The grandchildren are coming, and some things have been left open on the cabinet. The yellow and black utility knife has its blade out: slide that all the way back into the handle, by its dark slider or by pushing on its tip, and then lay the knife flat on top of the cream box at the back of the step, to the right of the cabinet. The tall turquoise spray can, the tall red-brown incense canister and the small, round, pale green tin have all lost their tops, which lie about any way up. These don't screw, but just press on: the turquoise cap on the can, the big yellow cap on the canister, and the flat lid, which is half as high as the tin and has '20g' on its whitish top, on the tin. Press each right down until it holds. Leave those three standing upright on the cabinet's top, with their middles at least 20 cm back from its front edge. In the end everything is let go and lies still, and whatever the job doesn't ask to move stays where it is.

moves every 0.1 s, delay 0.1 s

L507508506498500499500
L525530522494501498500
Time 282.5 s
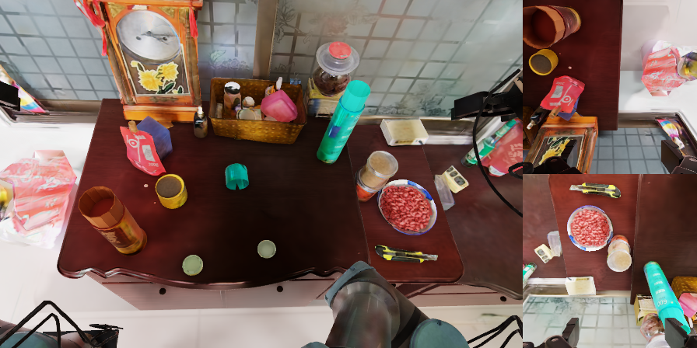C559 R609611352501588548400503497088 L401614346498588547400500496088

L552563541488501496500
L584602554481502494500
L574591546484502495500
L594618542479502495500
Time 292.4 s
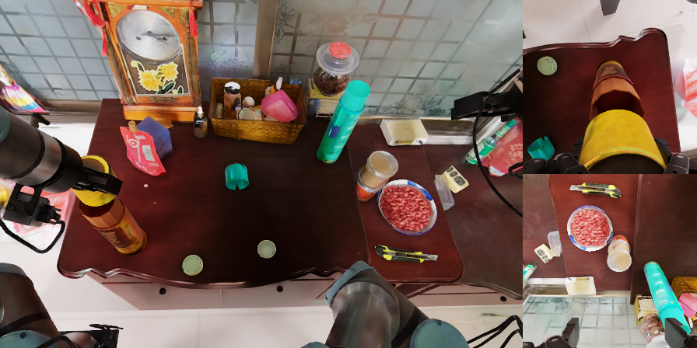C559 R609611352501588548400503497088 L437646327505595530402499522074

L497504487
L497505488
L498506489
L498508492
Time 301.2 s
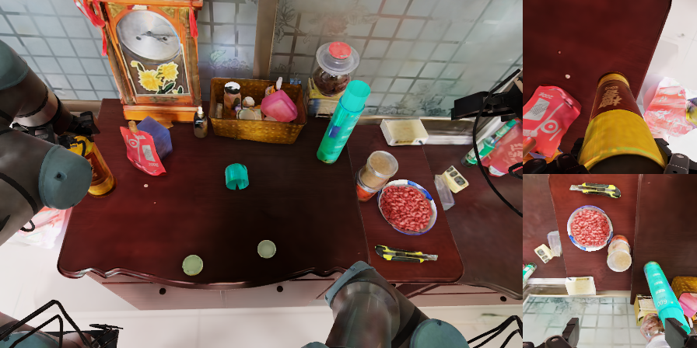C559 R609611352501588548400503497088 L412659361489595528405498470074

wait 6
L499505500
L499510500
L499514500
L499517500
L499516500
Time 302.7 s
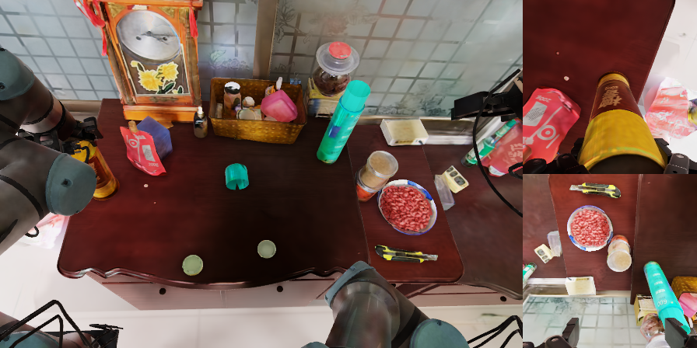C559 R609611352501588548400503497088 L412664360490595528405498470074

L500505500500500500514
L499503500500500500514
L499502500500500500514
L499502500500500500513
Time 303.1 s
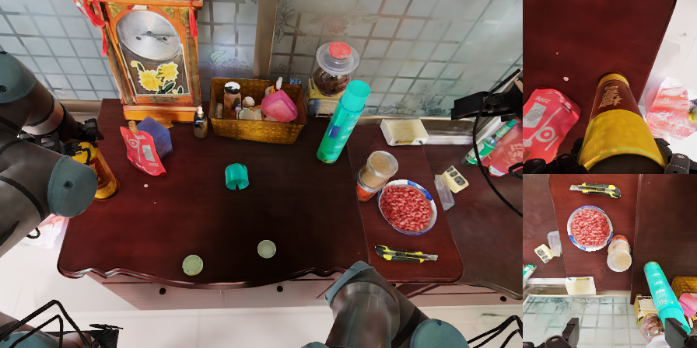C559 R609611352501588548400503497088 L412665361490595529405499470081

hold
L501491496
L502480493
L504461488
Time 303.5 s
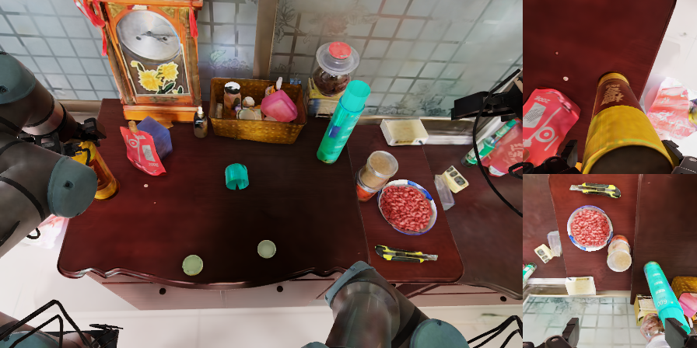C559 R609611352501588548400503497088 L412665360490595529405498470087

L507445485
L506443487
L505445489
L504460493
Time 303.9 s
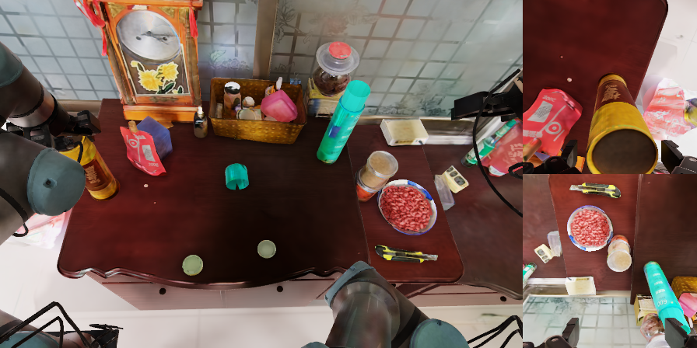C559 R609611352501588548400503497088 L413654357489595528405498470087

L502473496
L502484498
L501491499
L501495500
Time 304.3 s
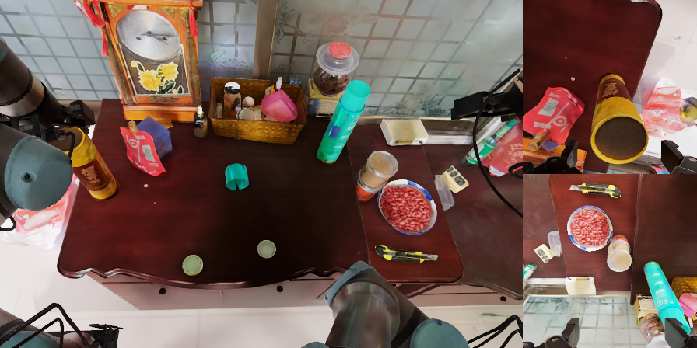C559 R609611352501588548400503497088 L413647356489595528405498470087

L501497500
L501498500
hold
hold
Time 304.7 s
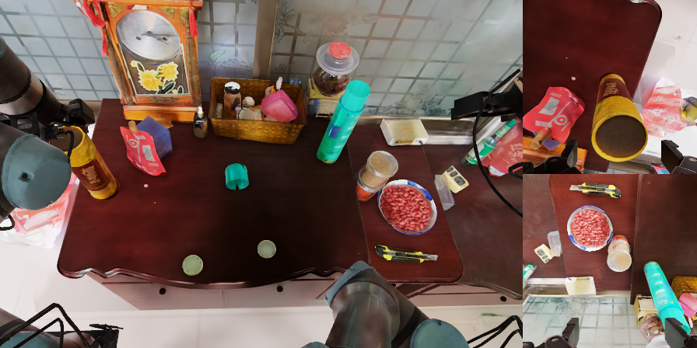C559 R609611352501588548400503497088 L414646356489595528405498470087

hold
R501502501
R505507502499498499500
R511515505498495498500
R518527508497492496500
R525538510496489494500
R531550512495485493500
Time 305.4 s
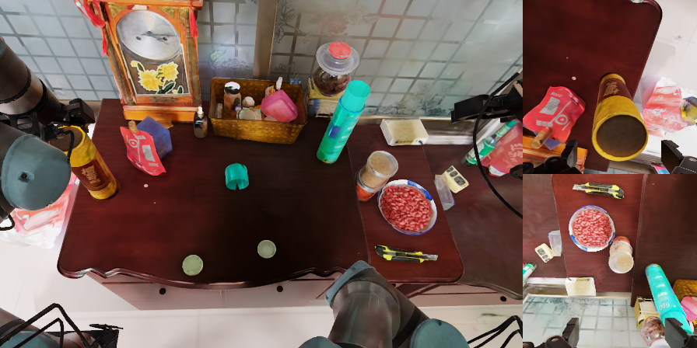C559 R612614353500588547400504493088 L414646356490595529405499470087

R537562512494482492500
R541572511493479491500
R543582509492476490500
R543591505491473490500
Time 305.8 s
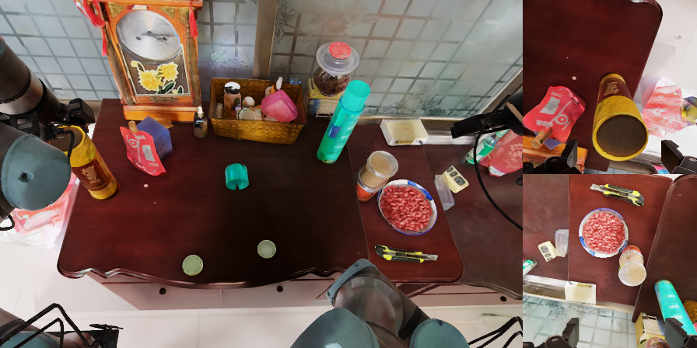C559 R620628356500590543403510479088 L414646356490595529405499470087

R542598500491471490500
R539604494490469490500
R536608488490467491500
R530611482490466492500
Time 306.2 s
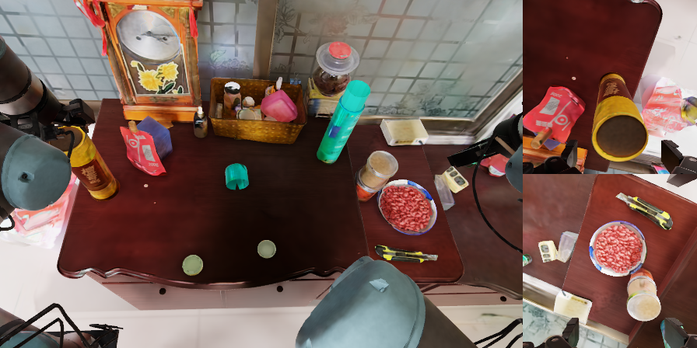C559 R630650356498594535411515456088 L414646356490595529405499470087

R524612476491464493500
R518610470491464494500
R511607465492463495500
R504603461492464496500
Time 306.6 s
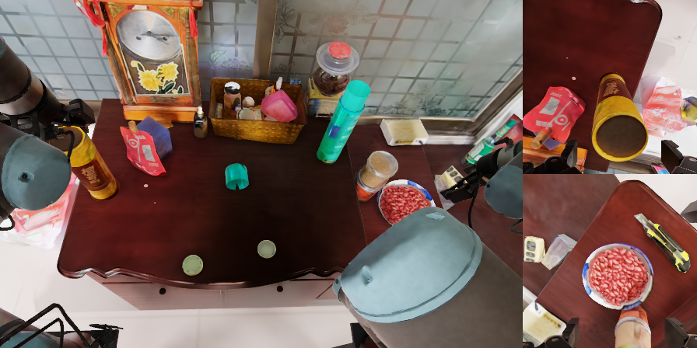C559 R637677351495596527429515431088 L414646356490595529405499470087

R497597458493464498500
R491590456494465499500
R486582456494467500500
R482573456495468500500
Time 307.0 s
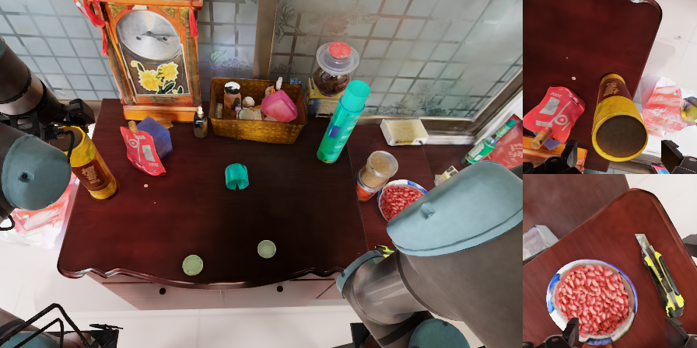C559 R636701342491598518453512413088 L414646356490595529405499470087

R479564458496471501500
R478555461497473501500
R478546465498477502500
R480537470498480502500
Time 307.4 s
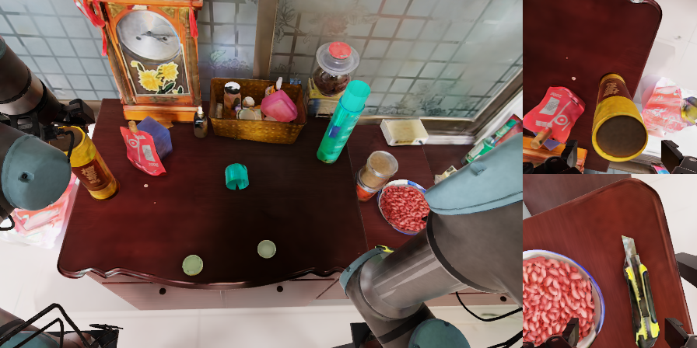C559 R632717332486598512476509403088 L414646356490595529405499470087

R483529476499484501500
R487520483499489501500
R492513489499493501500
R495507493500496500500
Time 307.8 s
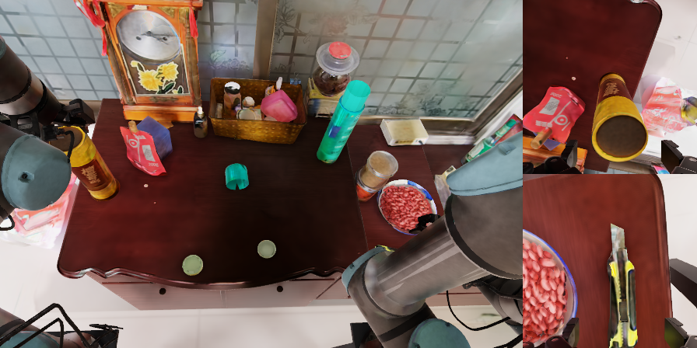C559 R627724326484598509490507401088 L414646356490595529405499470087

R498504496
R499502498
hold
hold
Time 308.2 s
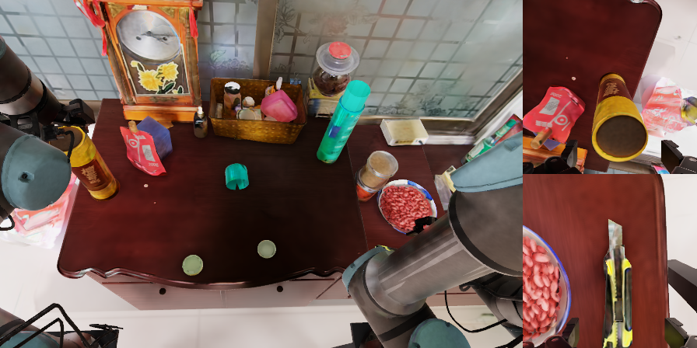C559 R626725325483598509492507401088 L414646356490595529405499470087

hold
hold
R498505501499500500471
R495509503499500500471
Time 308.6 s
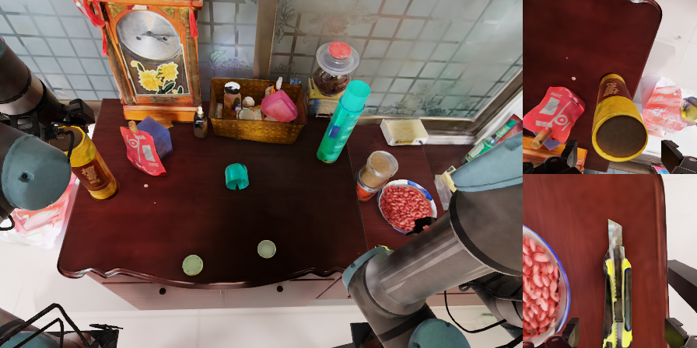C559 R626726325484598509492507401088 L414646356490595529405499470087

R494514503500500500467
R494518503500500500467
R494520503500500500477
R495521503500500501492
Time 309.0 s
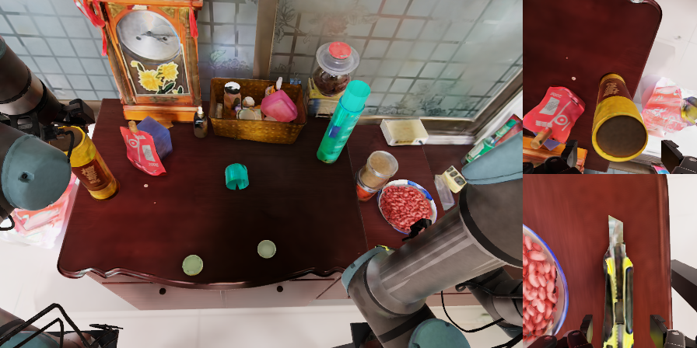C559 R625729326484598508493507401060 L414646356490595529405499470087

R495522503
R495522503
R496520502
R496518502
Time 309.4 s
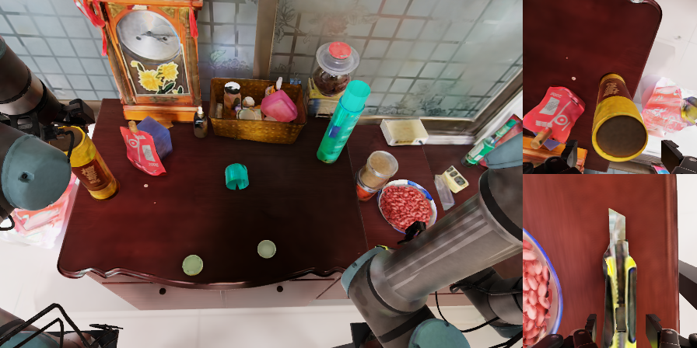C559 R624734326483598508493507401055 L414646356490595529405499470087

R497514502
R497511502
R498507501500500500460
R498504501500500500460
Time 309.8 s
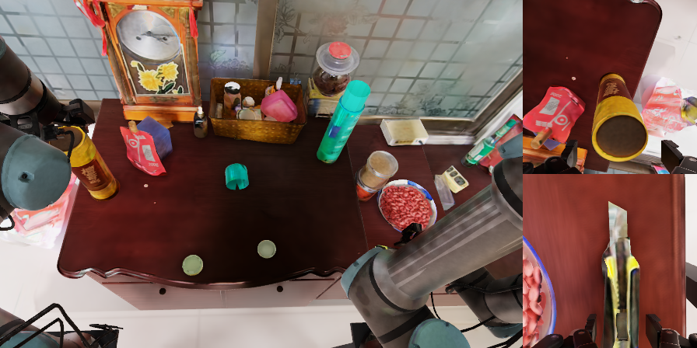C559 R624738326483598508493507401055 L414646356490595529405499470087

R499502501500500500460
hold
R499500501500500500460
R499499500500500500460
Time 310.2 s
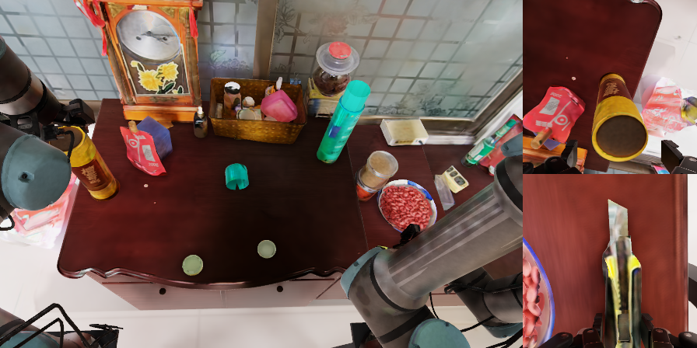C559 R623738327483598508493507401042 L414646356490595529405499470087

R499497500500500500460
R500498500500500500460
R499484501501499500490
R497470502502498500490
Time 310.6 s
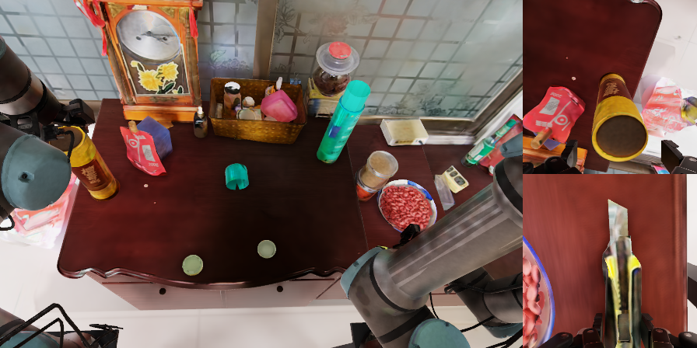C559 R623738326483598508493507400042 L414646356490595529405499470087

R487454507506491500490
R478442513511485500490
R469436518515479500490
R462433521517475500490
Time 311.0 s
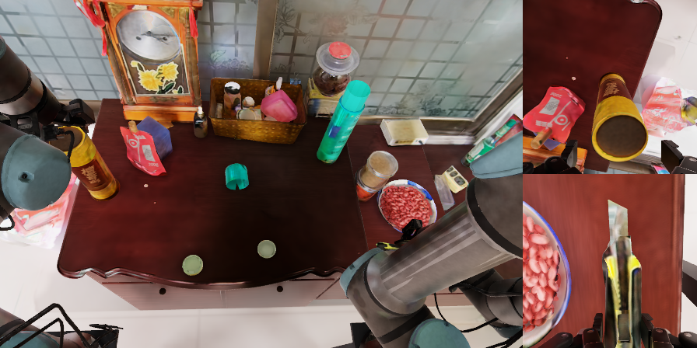C559 R621729328482598511499511401042 L414646356490595529405499470087

R459432522519472501490
R457432523520471501490
R456432523520471501490
R456431523520471501490
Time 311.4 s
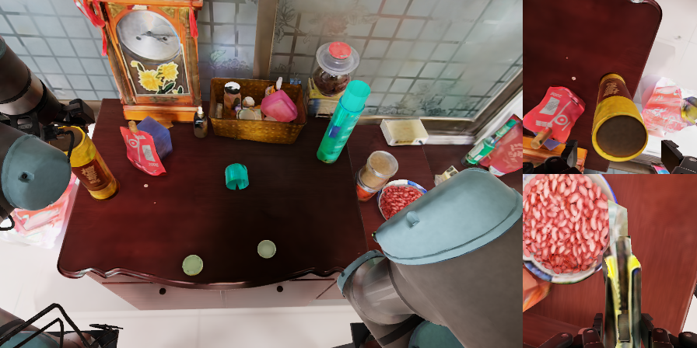C559 R612713333479595521520525405041 L414646356490595529405499470087

R456431523520471500490
R456431523520471500490
R455431523520471500490
R455431522520471501490
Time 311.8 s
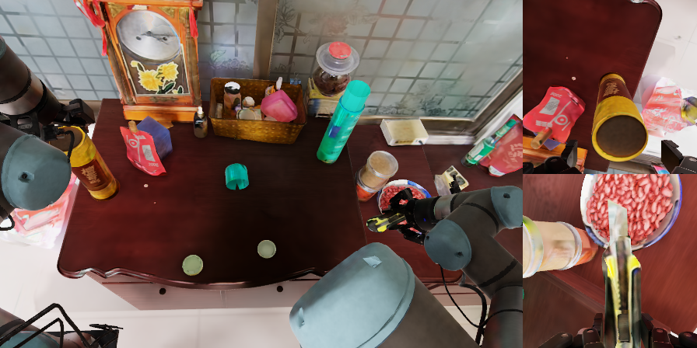C559 R602697339472591531542540418041 L414646356490595529405499470087

R455430522520471501490
R455430522520471501490
R455430522520471501490
R455430522520471501490
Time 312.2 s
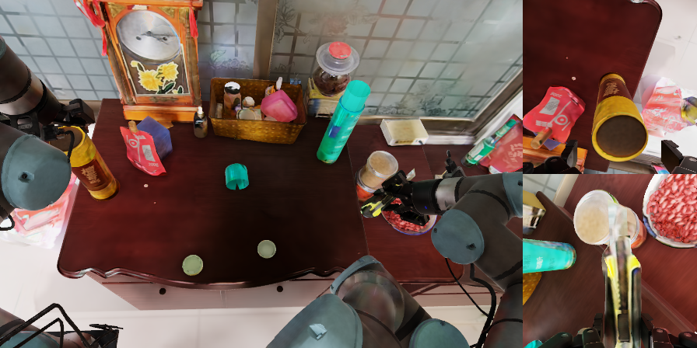C559 R591681345464585537559552438041 L414646356490595529405499470087

R455430522521471501490
R455430522521471501490
R455430522521471501490
R455430522520471501490
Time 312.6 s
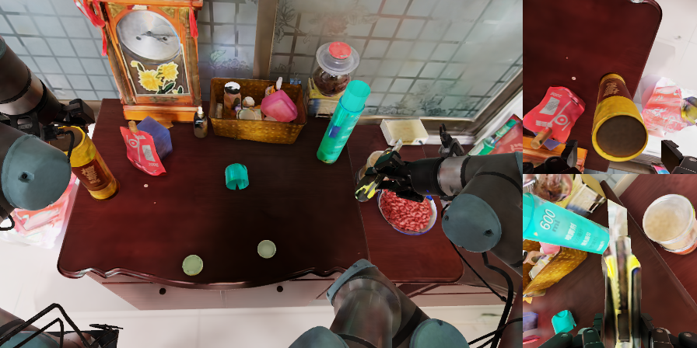C559 R581665351454579541571561464041 L414646356490595529405499470087

R458435520519473500490
R461440518517474500490
R466447516515477500490
R469452514514480501490
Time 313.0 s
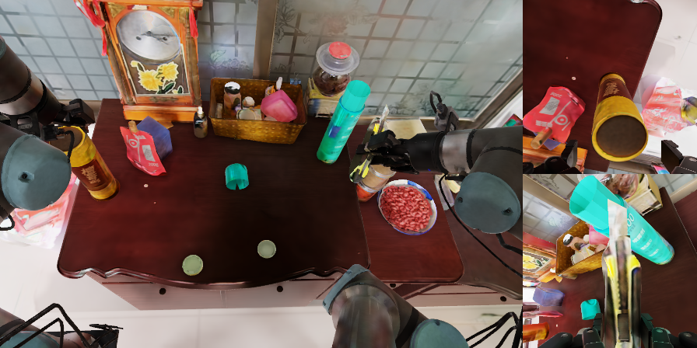C559 R571649356444572541576564491041 L414646356490595529405499470087

R478465510510485501490
R485476507507491501490
R491486504504495500490
R495492502502497500490
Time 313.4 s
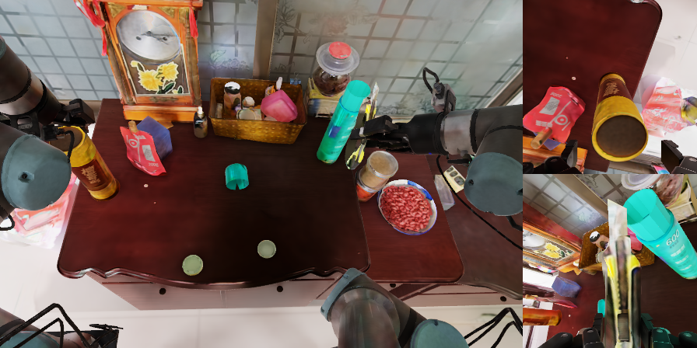C559 R566640359439568540576564507041 L414646356490595529405499470087

R497495501
R498497500
R499498500
hold
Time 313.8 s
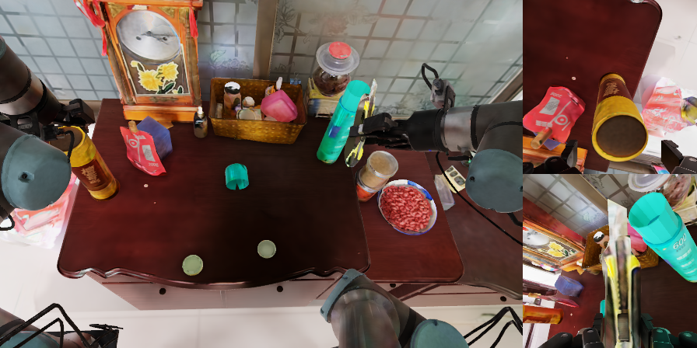C559 R565639359438568540576564509041 L414646356490595529405499470087

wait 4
L506498506500501499500
L523492521502505496500
L552484543506510492500
L587474568510517488500
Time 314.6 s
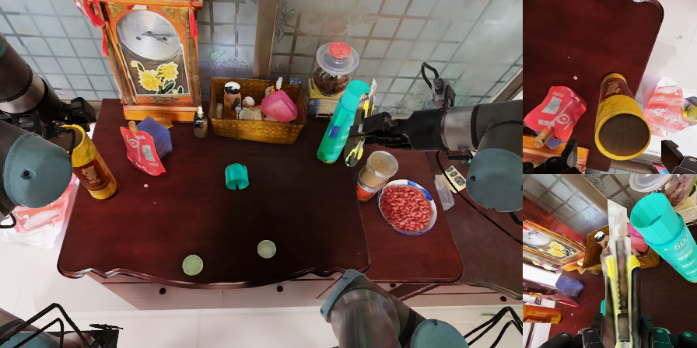C559 R565639359438568539576564510041 L416645357491595529404500471087

L626465589513524483500
L609470575511521486500
L637465583514526483500
L605475560511519487500
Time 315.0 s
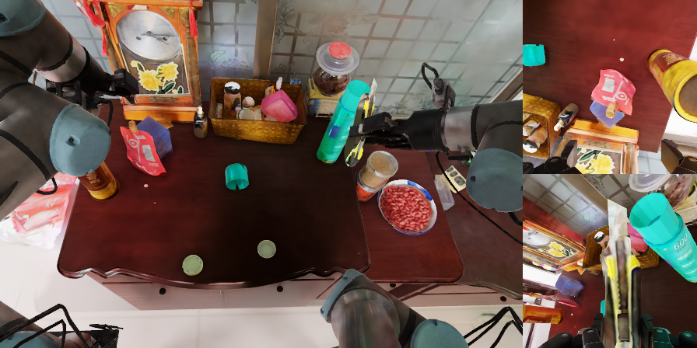C559 R565639359438568540576564509041 L440639374507593537402513487087

L639469568514525484500
L608477550511519487500
L647471556514526483500
L615478540511521487500
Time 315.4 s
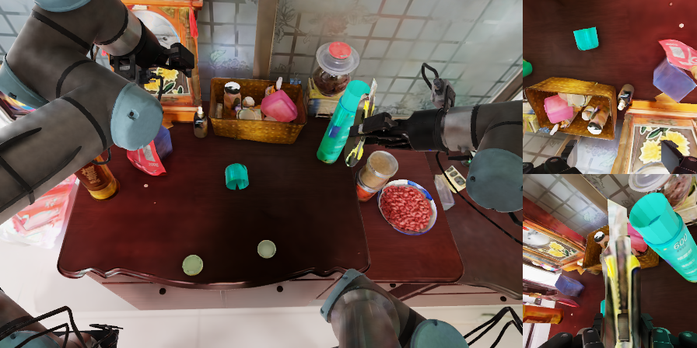C559 R565639359438568540576564509041 L469632389526586543404526507087

L652473542514527483500
L618480529511521487500
L652477527514527483500
L617483518511521487500
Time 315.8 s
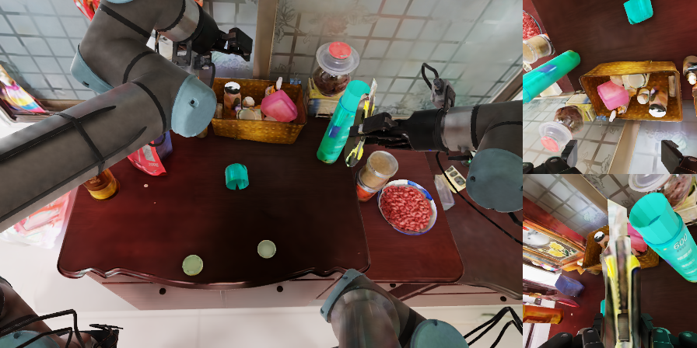C559 R565639359438568540576564509041 L501626398545577544411536528087

L646482512514527484500
L611487506511521488500
L633487497514525485500
L643489488515527484500
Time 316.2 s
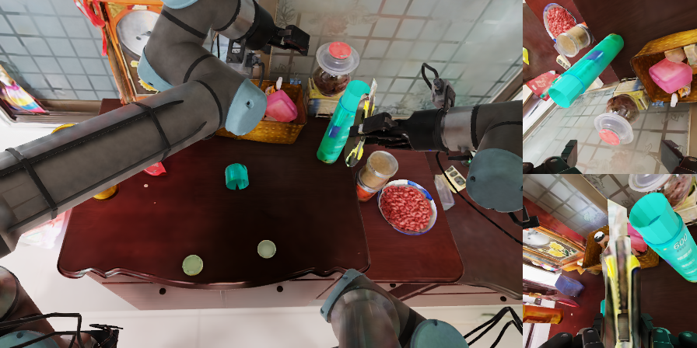C559 R565639359438568540576564509041 L533622401563566541424542549087

L616492487512522487500
L615495480512522486500
L600497478511520488500
L580499479509516490500
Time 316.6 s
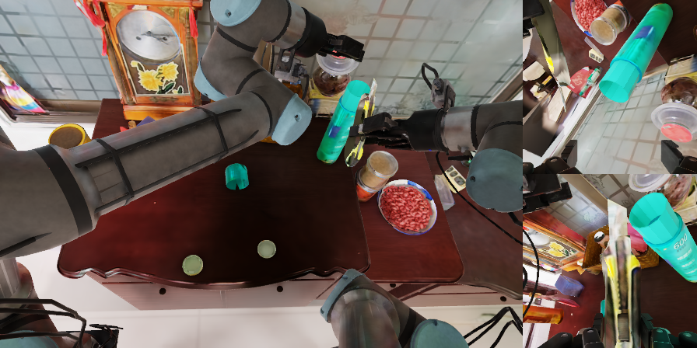C559 R565639359438568540576564509041 L562620397577554533440545567087

L556499484507512493500
L534500490504507496500
L518500494502504498500
L509500497
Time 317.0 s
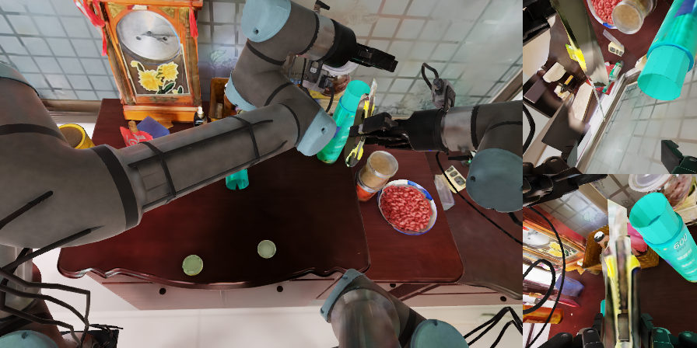C559 R565639359438568539576564509041 L578619393584547527451544575087

L505500498
L503500499
hold
hold
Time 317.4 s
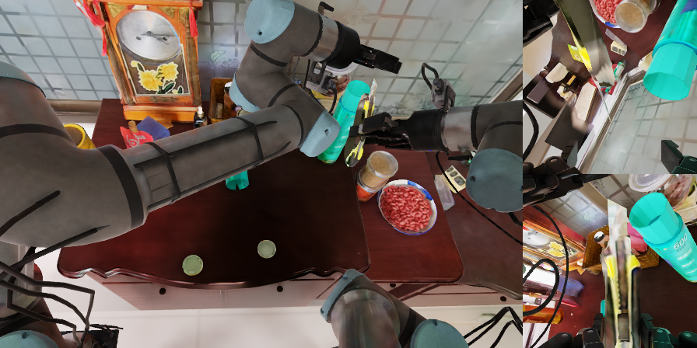C559 R565639359438568539576564509041 L579619392585546526452544576087

hold
hold
hold
L498500498500500500460
L497500496500500500460
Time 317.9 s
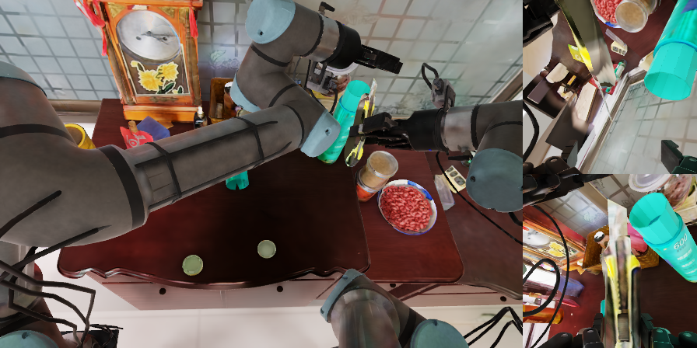C559 R565639359438568540576564509041 L580619392585546526453544576087

L497501494500500500460
L496502492
L496502492500500500460
L496503492500500500460
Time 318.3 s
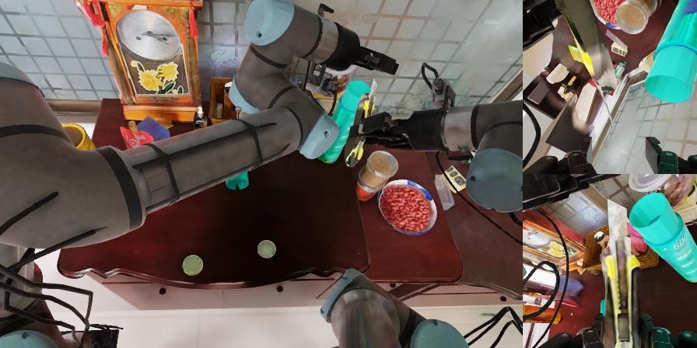C559 R565639359438568540576564509041 L579620391585546526453544576054

L497503492500500500460
L497503492500500500460
L497503492500499499463
L497503492500499499477
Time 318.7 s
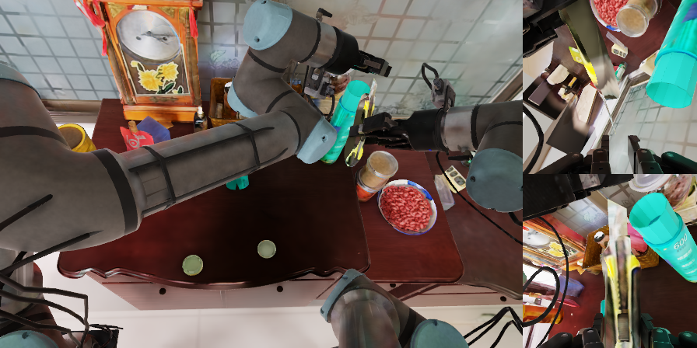C559 R565639359438568540576564509041 L578621389585546526453544576017

L496503491500499499490
L496504490500500500493
L495505489
L495506488
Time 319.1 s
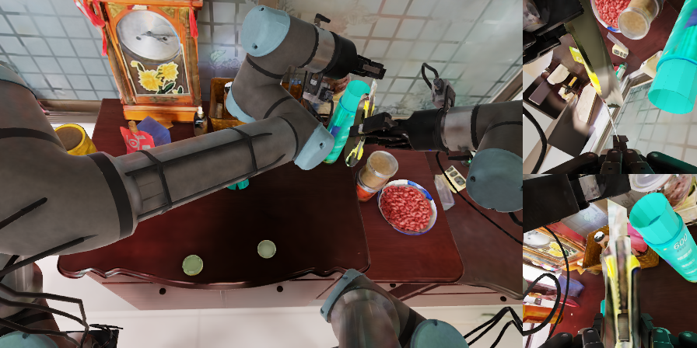C559 R565639359438568540576564509041 L578622387585546526453544576000

L495506487
L495507486
L495507485
L495507487
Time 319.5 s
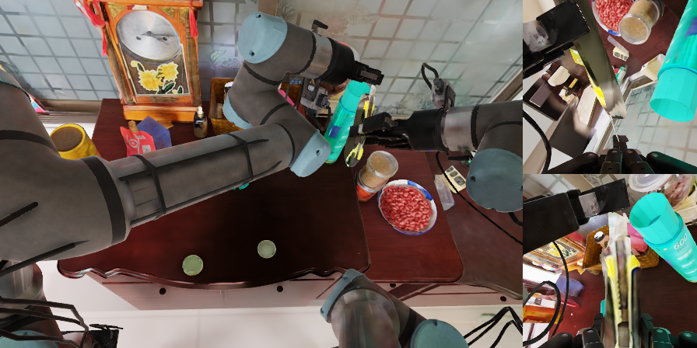C559 R565639359438568539576564509041 L577623384585546526453544576000

L496506489
L496505491
L497504493
L497503494
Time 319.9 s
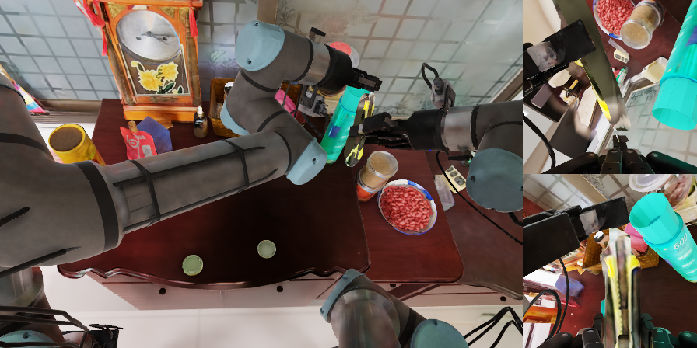C559 R565639359438568539576564509041 L576624382585546526453544576000

L498502495
L498502495
L498502496
L498502496
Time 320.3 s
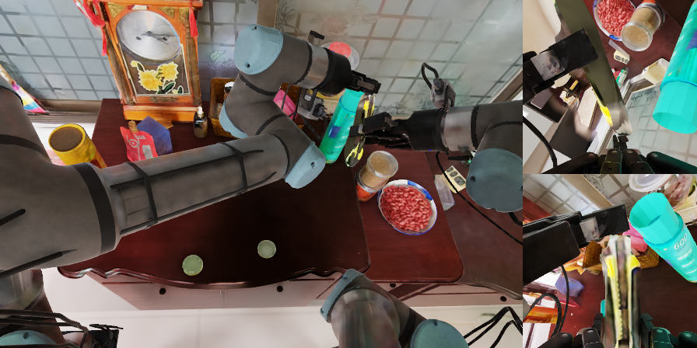C559 R565639359438568539576564509041 L575625381585546526453544576000

L498502496
L498502496
L498502496
L498502496
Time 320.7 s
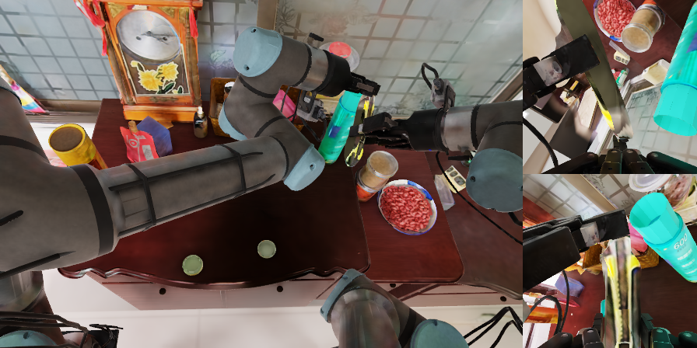C559 R565639359438568539576564509041 L575626380585546526453544576000

L498503495
L498503495
L498504494
L500500500
